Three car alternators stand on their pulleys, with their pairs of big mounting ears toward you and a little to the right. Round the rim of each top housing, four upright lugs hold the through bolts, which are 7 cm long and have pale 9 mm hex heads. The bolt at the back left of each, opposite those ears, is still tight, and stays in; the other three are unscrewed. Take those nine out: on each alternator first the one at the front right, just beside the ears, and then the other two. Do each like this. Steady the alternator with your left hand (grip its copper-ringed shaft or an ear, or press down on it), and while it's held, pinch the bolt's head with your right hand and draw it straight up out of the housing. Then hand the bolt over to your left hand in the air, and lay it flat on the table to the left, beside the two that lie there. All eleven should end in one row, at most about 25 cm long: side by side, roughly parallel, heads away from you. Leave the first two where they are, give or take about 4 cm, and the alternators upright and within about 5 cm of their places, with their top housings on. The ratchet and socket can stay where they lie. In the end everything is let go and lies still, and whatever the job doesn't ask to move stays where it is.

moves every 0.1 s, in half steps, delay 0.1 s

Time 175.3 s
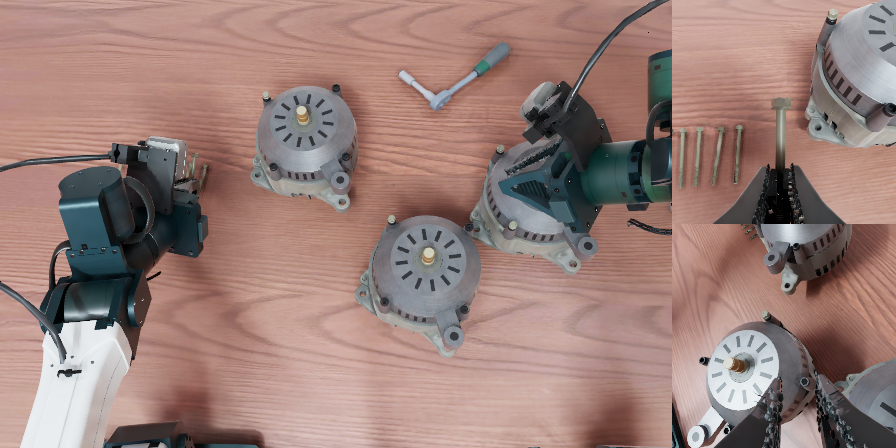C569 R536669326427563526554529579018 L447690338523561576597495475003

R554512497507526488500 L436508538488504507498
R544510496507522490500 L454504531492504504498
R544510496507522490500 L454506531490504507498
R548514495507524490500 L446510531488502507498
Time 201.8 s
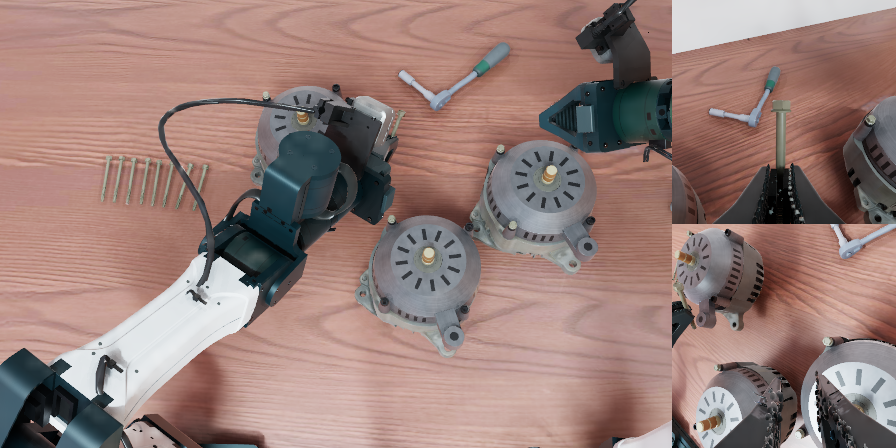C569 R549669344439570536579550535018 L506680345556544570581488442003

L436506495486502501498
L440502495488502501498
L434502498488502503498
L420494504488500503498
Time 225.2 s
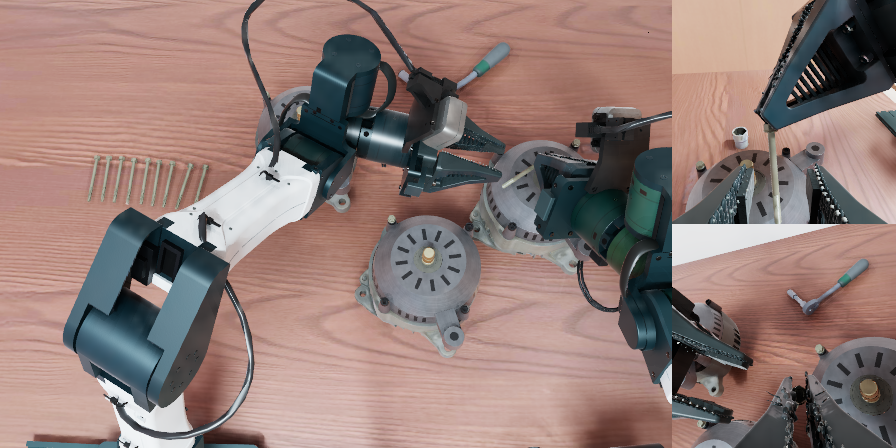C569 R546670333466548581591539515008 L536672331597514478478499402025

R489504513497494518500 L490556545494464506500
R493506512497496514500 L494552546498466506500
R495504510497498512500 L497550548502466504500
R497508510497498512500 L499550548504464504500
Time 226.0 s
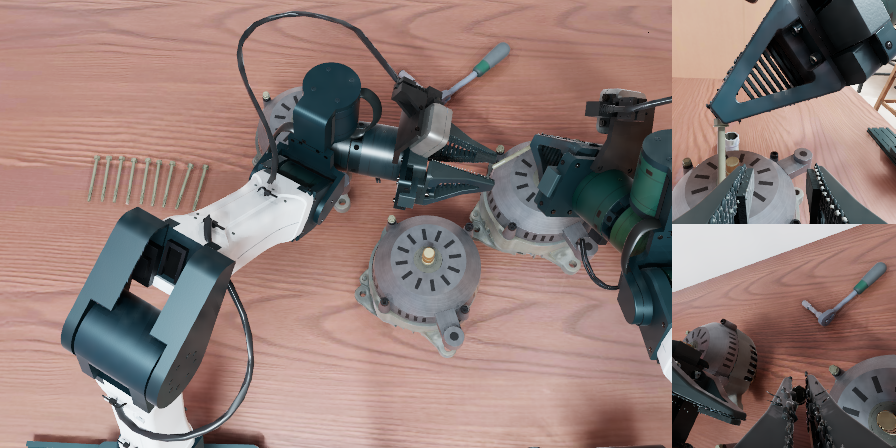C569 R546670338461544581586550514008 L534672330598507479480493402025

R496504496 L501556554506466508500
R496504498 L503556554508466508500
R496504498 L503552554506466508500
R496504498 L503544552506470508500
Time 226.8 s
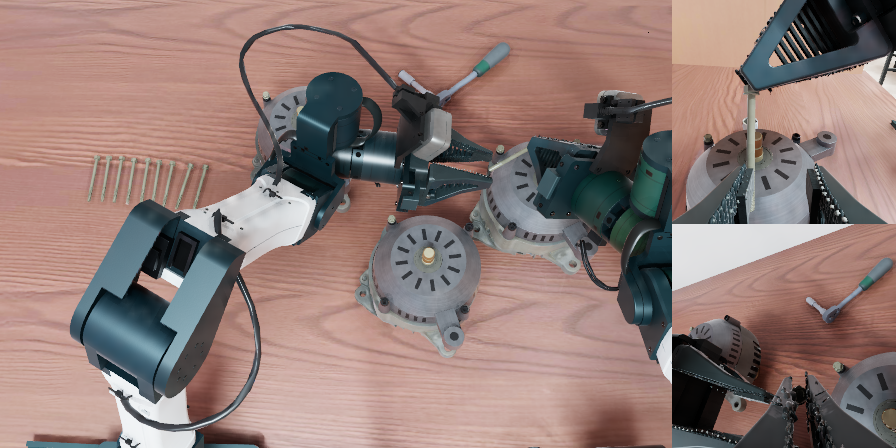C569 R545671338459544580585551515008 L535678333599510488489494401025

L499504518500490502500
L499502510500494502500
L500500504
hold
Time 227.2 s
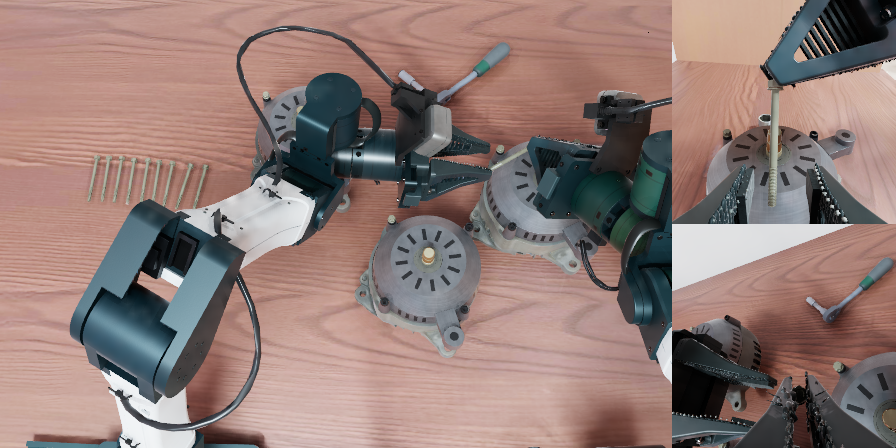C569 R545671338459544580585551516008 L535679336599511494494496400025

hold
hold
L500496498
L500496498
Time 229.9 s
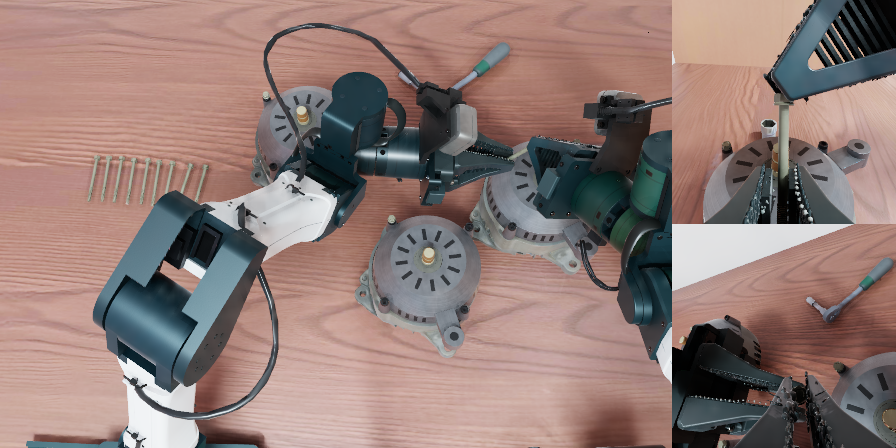C569 R545671338459544580585551515008 L541680337599511494494497400005

hold
hold
hold
R500500498498500500508
R500500498498500500508
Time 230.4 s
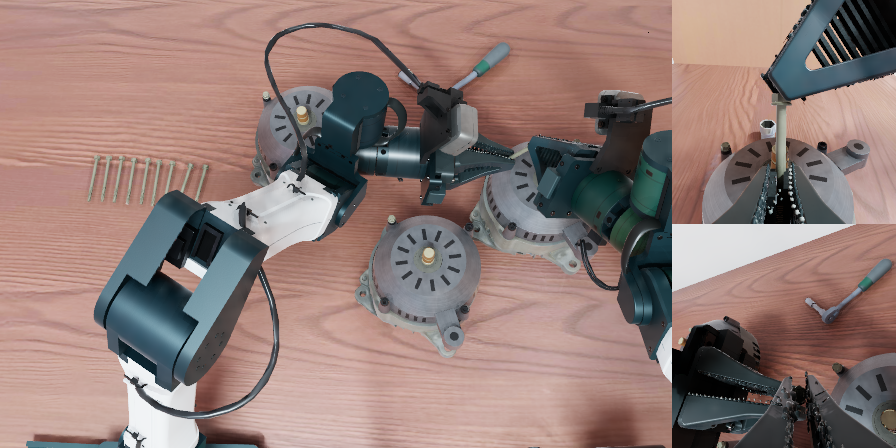C569 R545671338459544580585551515009 L541680337599511493494497400003

R500498498500500500506
hold
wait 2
R502492498 L482504501496496502498
R504488496502500502500 L464506502494492506498
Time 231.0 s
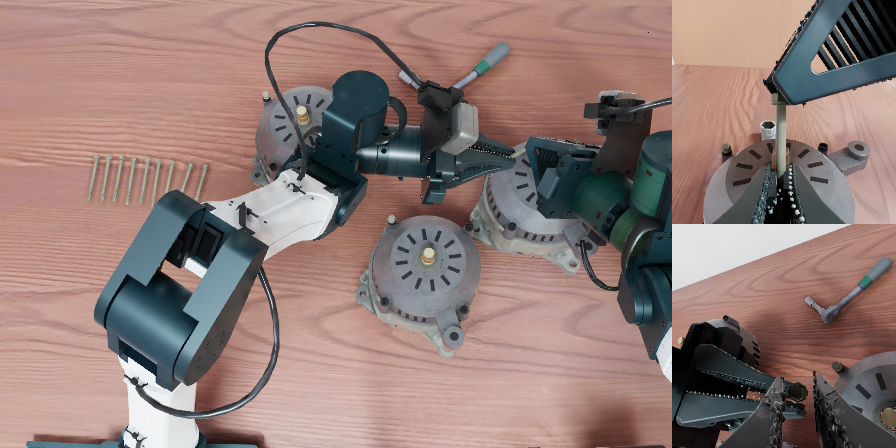C569 R545671338459544580585551515015 L542680337599511493494497400003

R508480496506498500500 L438506501493488510498
R510474495510494497500 L412498503493482510498
R510470493512492497500 L402480505500480508498
R504472496512492497500 L432476500504486506498
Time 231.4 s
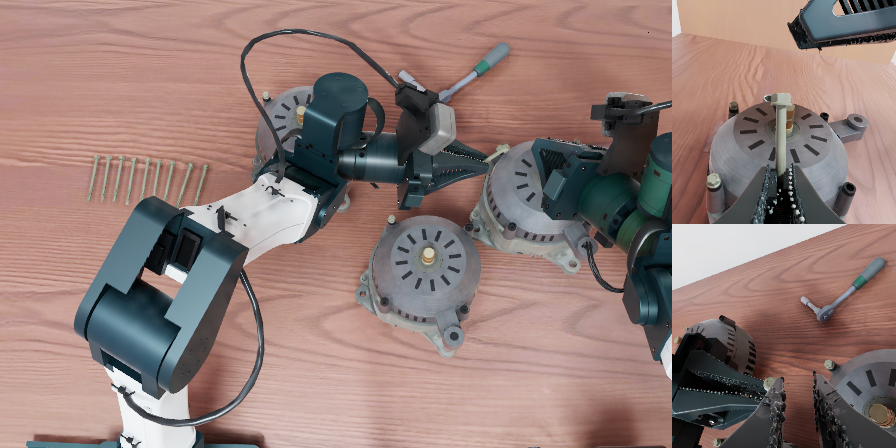C569 R547671337460544580585550515015 L533684338598518499501487401003

R502474496512488495500 L434484500504488508498
R504478498512484493500 L424494496501486510498
R506478498512482491500 L406496501499482512498
R500478500512482491500 L424488500502486508498
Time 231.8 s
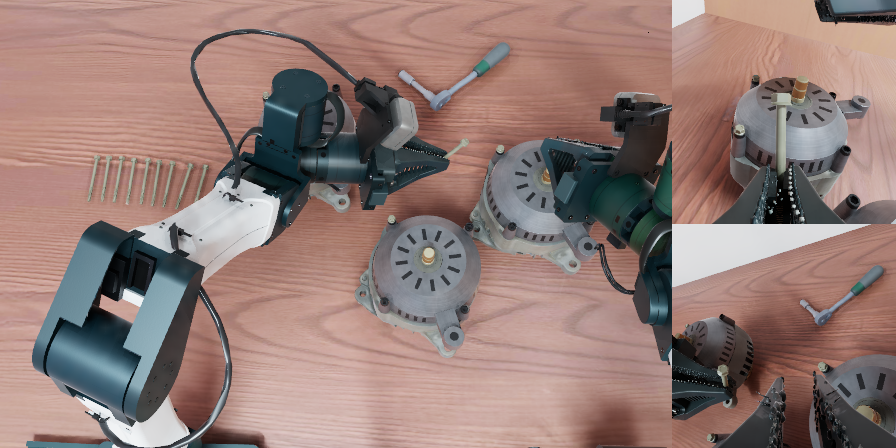C569 R549670337458543580586548519015 L521684339597525506511482402003

R498476502512480491500 L428488500505486510498
R500476506513478489500 L422494496501484512498
R504474508515476487500 L408496499501482514498
R500472508513478489500 L428492500507486510498
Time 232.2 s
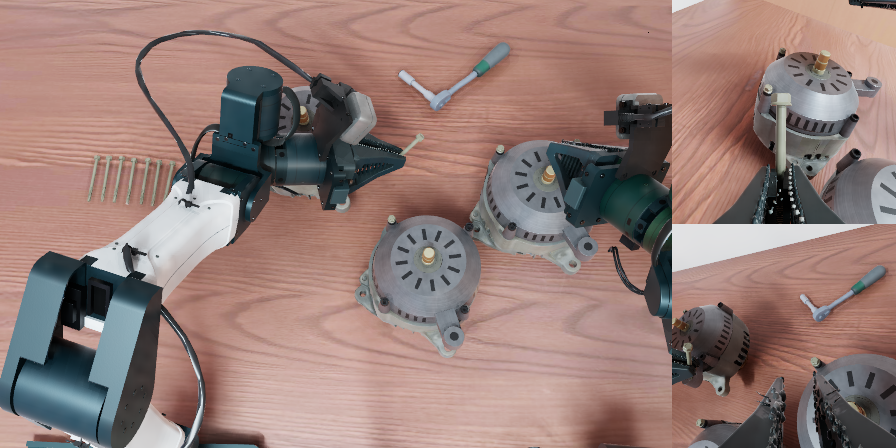C569 R551671336454544577586543526015 L509684341594533513522476405003

R498474508513478489500 L430494500507488510498
R500474508515476489500 L424500496501486512498
R502476508515476487500 L410500499499482514498
R500476508513478489500 L430490502507488512498
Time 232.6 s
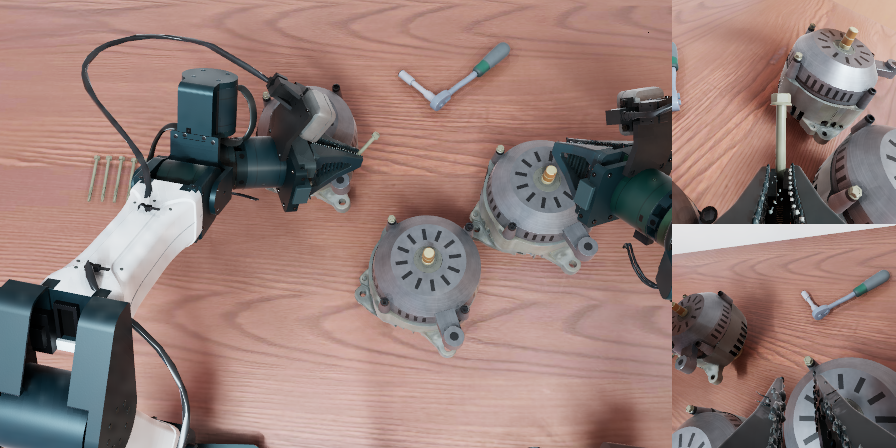C569 R552671336450545574586538535015 L496686342589540520533472410003

R498474508515478489500 L432486506509488512498
R501476510515476489500 L426486508507488514498
R503480510513476487500 L413482515507484516498
R503478510513478489500 L433474516513490511498
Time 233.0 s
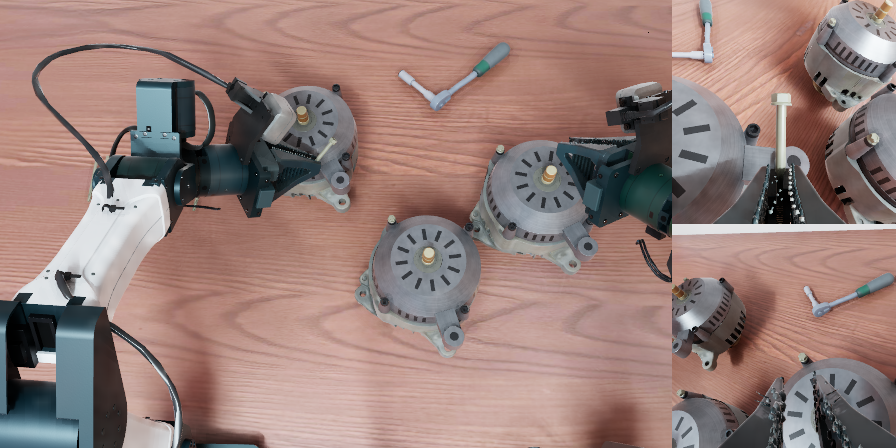C569 R553672337446546570584533543015 L483689342584549525544467416003

R501478512515478489500 L435476514513490513498
R503478512515476489500 L429482512509488516498
R505482512515476487500 L415486515505484518498
R503480512515478489500 L431484514509488514498
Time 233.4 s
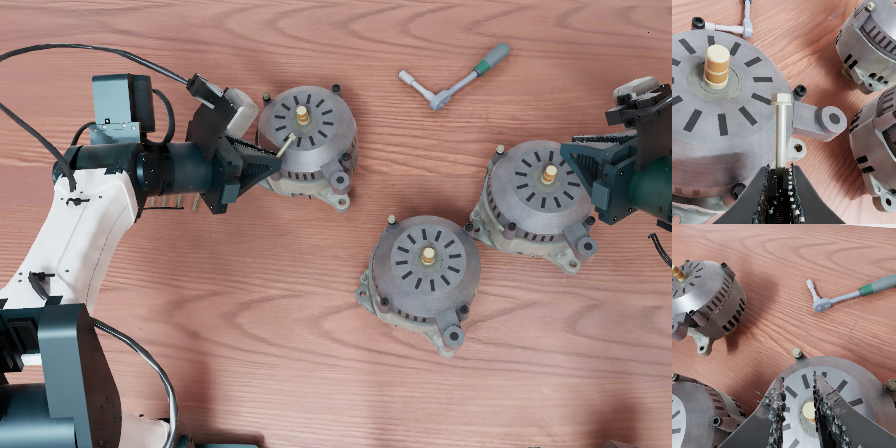C569 R555673337442548566581528551015 L472689344577556530554467422003

R501478512515478489500 L431490514507488514498
R503480514515476489500 L427498512501486516498
R505482516515476487500 L413502515499482518498
R505482514516480491500 L431504514501488516498
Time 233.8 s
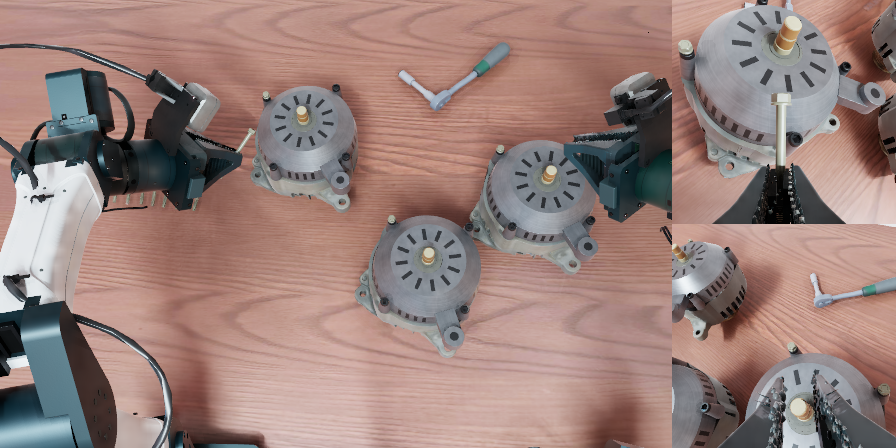C569 R556674338439550561578523559015 L459688345570563535563470429003

R503482514515478489500 L431508512497488516498
R505484514513478489500 L425510512495486516498
R507486518515476489500 L411512517495482518498
R505484516516480491500 L429510512497486514498
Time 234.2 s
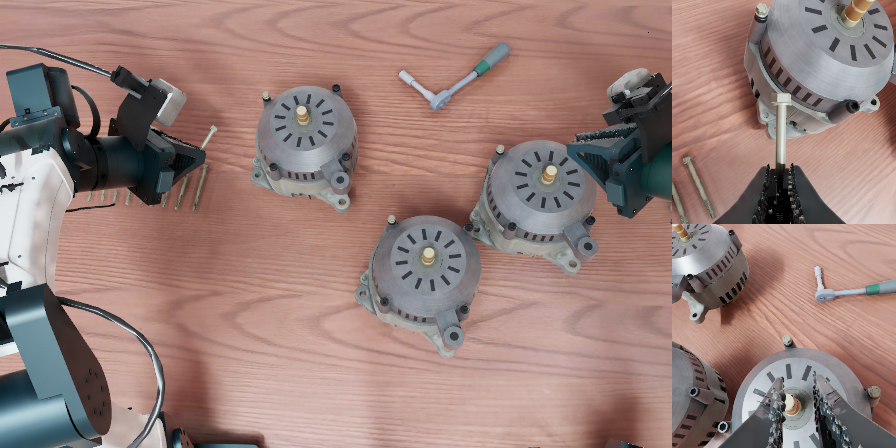C569 R556675339437553557574518565015 L449690347562569538571471435003

R505484516516478491500 L431512512495486514498
R505486516513478489500 L427514512493484514498
R507488520513476489500 L413518515493480518498
R505488518514480491500 L430516510495484514498
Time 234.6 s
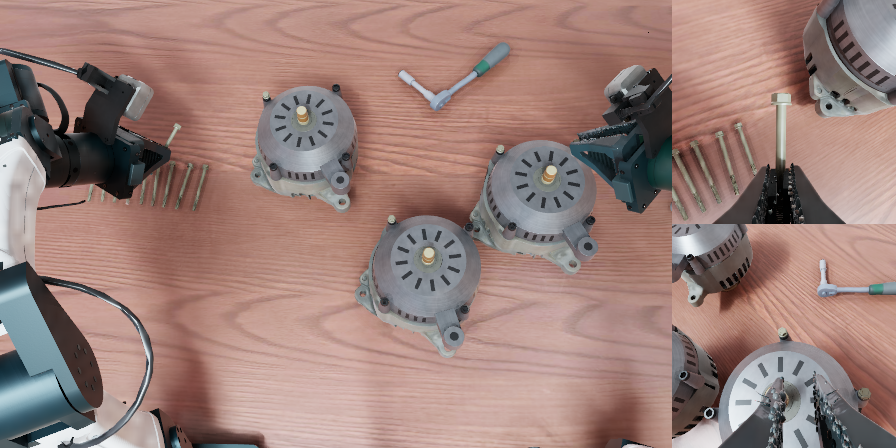C569 R558676340434556550567513573015 L436693350551576540580474446003

R507488520515480489500 L430518510493484514498
R507490520513480489500 L427522512491482515498
R509494524511478489500 L415526513489478517498
R509494520512482491500 L430522508491480513498
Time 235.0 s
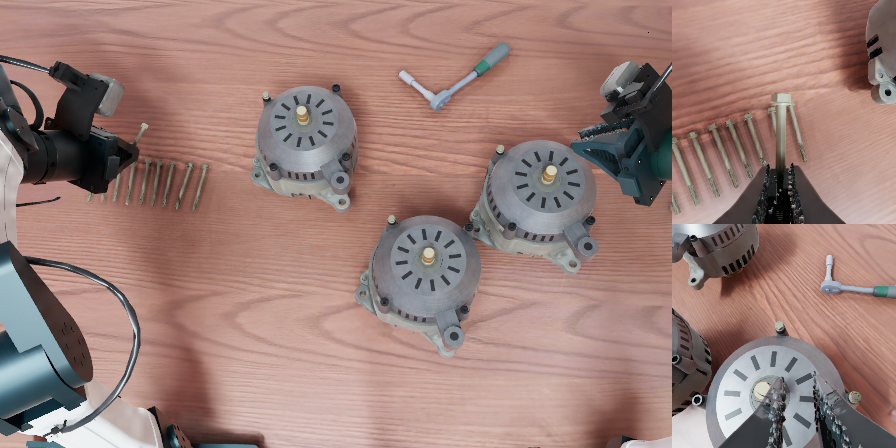C569 R559677341432559545560509579015 L424697352541582541587479455003

R511496521511482489500 L432524510491480513498
R511496521509480487500 L427528512491478515498
R513500525509480485500 L417536517489474515498
R511502523511484487500 L431528514493478512498
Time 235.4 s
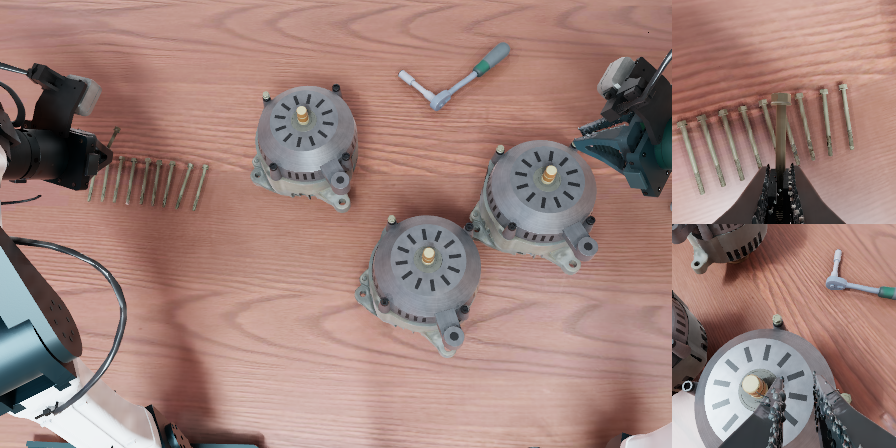C569 R560678342431561539553506585015 L413702354531587539592483464003

R511502523509484487500 L433534514495478514498
R509502524505484488500 L431538516495478514498
R511504527505482488500 L425548518493476516498
R509504524505486490500 L439540511495478512498
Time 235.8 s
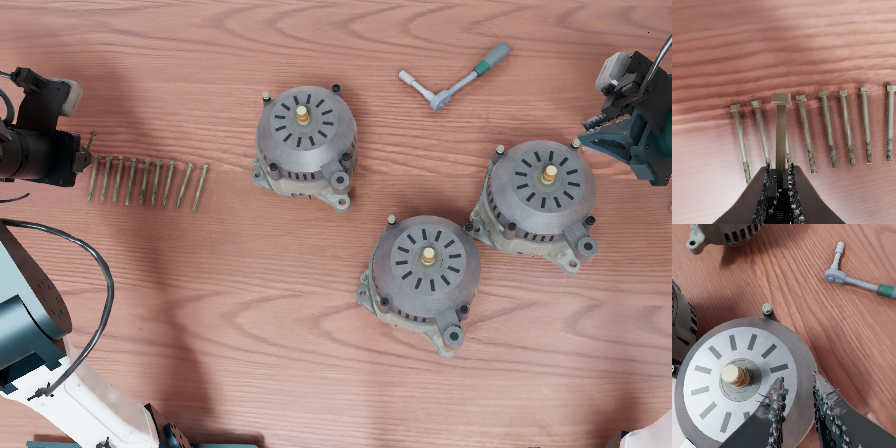C569 R561680344432565535547503588015 L405708357522590538596488473003

R507502522506488492500 L450544509497482510498
R503500520504490494500 L458544508501486510498
R503500520502490494500 L466550504500488508498
R501500518502492496500 L476550495498488506498
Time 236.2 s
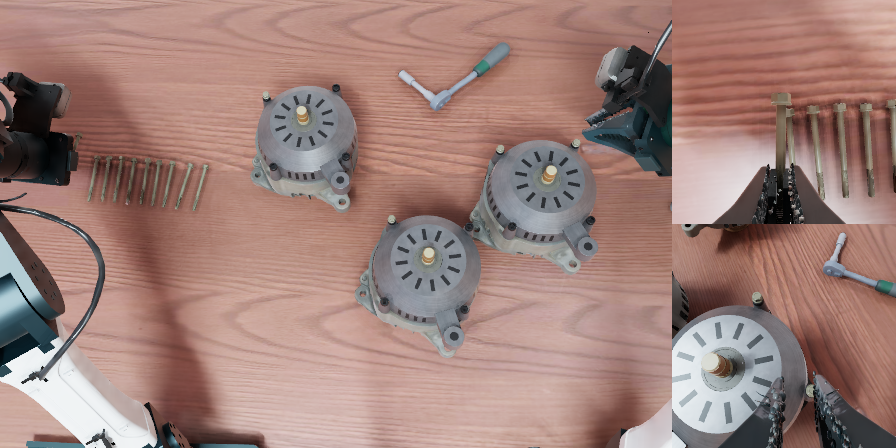C569 R563681347433568530542501591015 L396716360512591539598495481003

R499500518502492496500 L483550487496490502498
R497498516502494498500 L487544483496490500498
R495498514502494498500 L493540482496492498498
R495498512 L497536482498494498498
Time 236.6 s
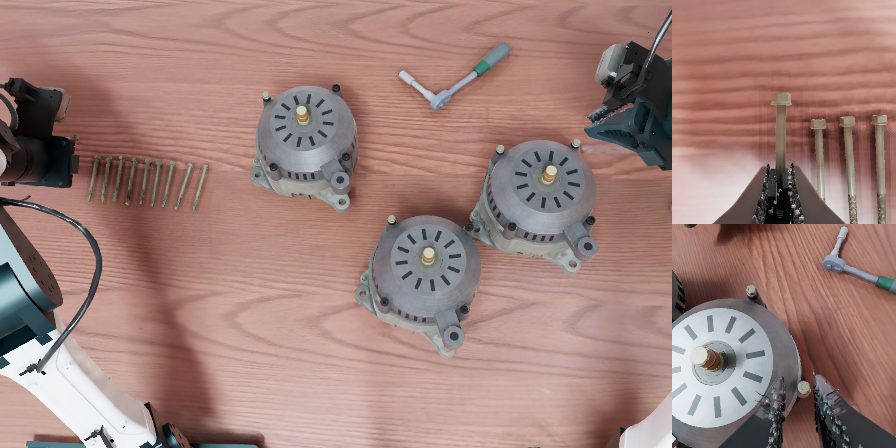C569 R564682348434570528540501592015 L393721362507591540599499484003

R495496514 L501536482
R495496514 L503536480498496498498
R495498514 L505536482
R493498512500496500500 L503532482498498498498
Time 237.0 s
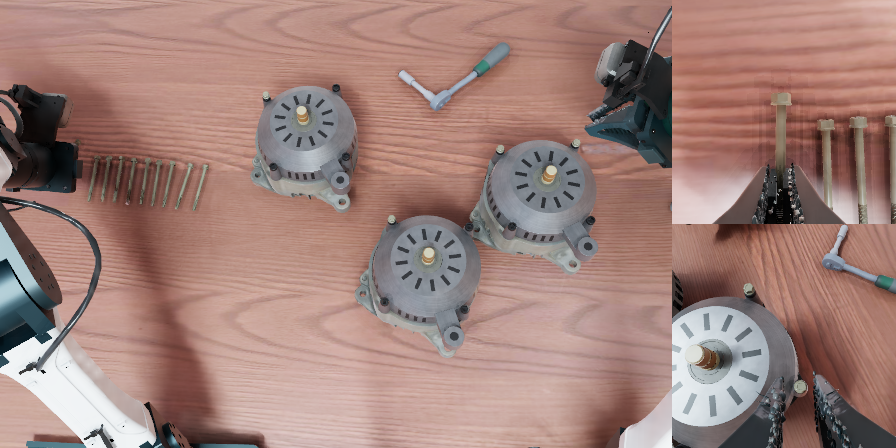C569 R564682349434570528539501592015 L393724361506591541599500485003

R493496510 L503526484
R493496510 L505522484
R495496510 L503518486
R495496510 L503518484
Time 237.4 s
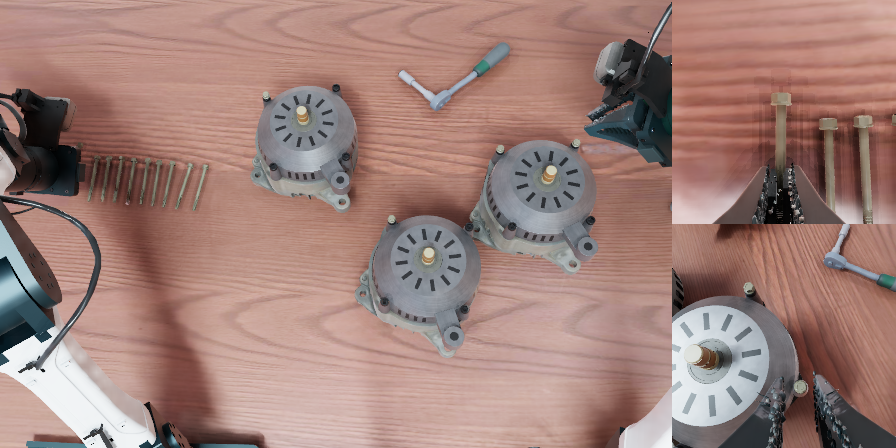C569 R564683349434570527539501592015 L393725361506591541599500485003

R494496508 L503518484
R494498504 L503516484
R496498502 L501512488
L500506494
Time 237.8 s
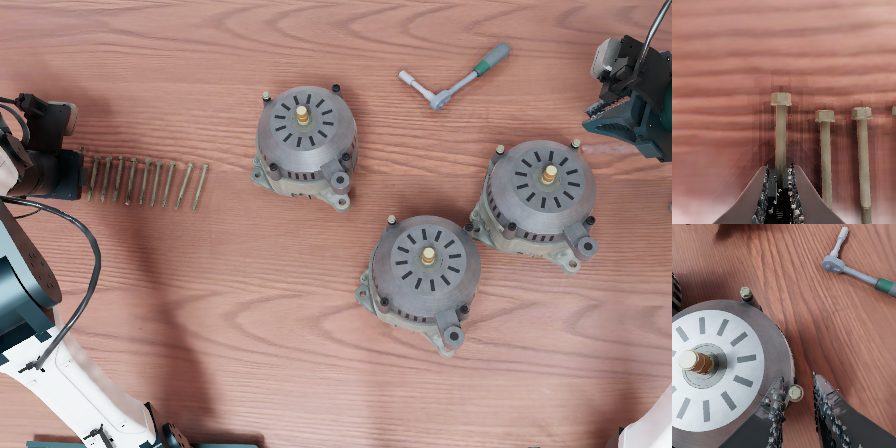C569 R564682350434570526538501593015 L393727360506591540599500485003

L498502496
L500502498
hold
hold
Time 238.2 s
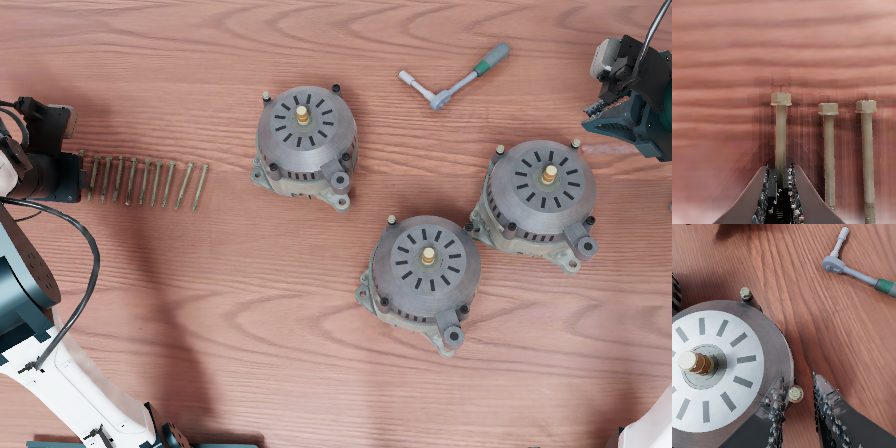C569 R564682350434570526537501593016 L393727359506591540599499486003

hold
L502500500502500500514
L502500502502500500513
L502498500500500498509
hold
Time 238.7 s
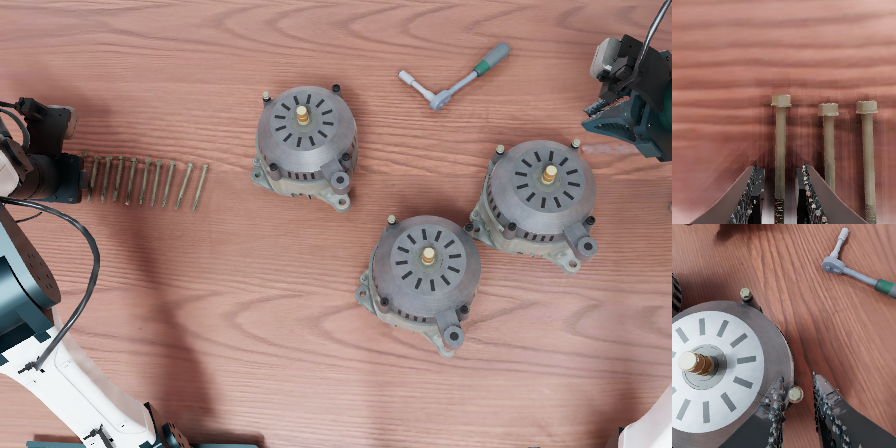C569 R564682350434570526537501593016 L393728359506591541599500486014

hold
hold
L500472500
L500446500
L500416506
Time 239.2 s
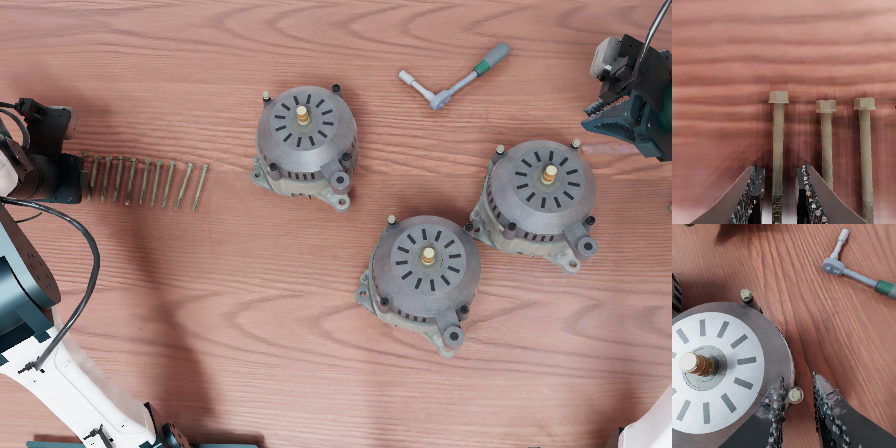C569 R563682350434570526537501593016 L394728358508592538599498486014

L497388516510500505500
L492364528517502509500
L492380530519502509500
L513394523518506507500
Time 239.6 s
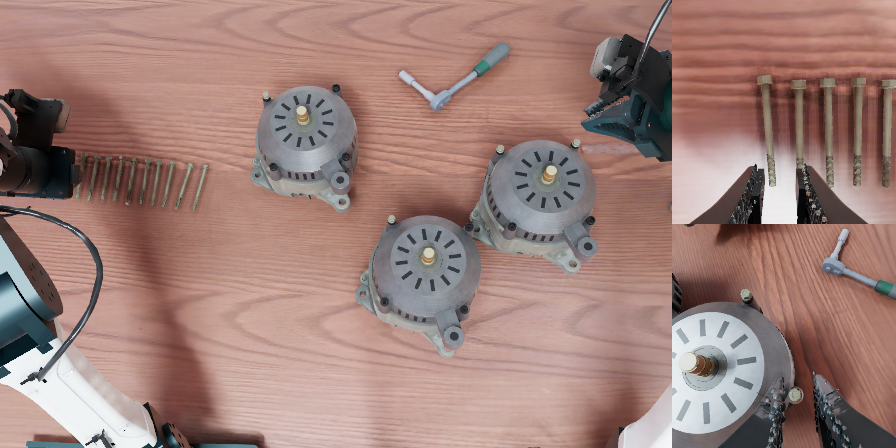C569 R563682350434570526537501593016 L395717356509593535599495487014

L539406512516508503500
L557402509518510501500
L553414511518510503500
L568430504516512499515
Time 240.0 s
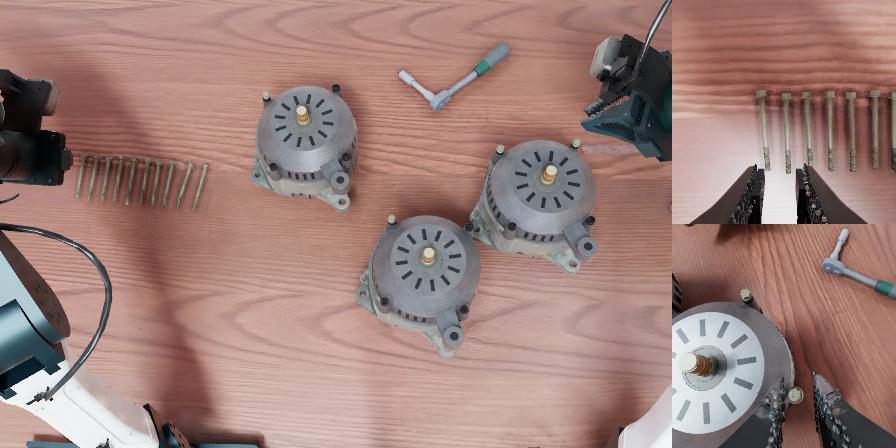C569 R563682350434570526537501593016 L397707356509592539599497486014

L580446492512512495515
L592446489512514495508
L576448494512512497500
L576448492512512497500
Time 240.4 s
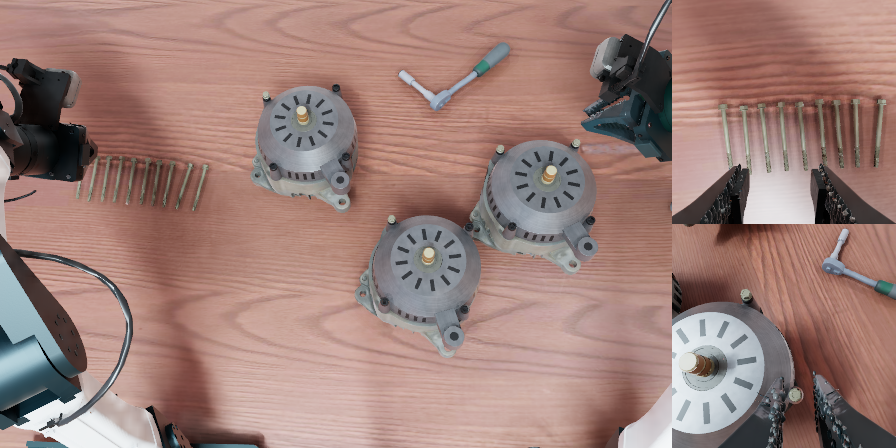C569 R563682350434570526537501593016 L407700356512589544598497481029

L581454486512512495500
L593454483512514493500
L578456490512512495500
L578458490514512495500
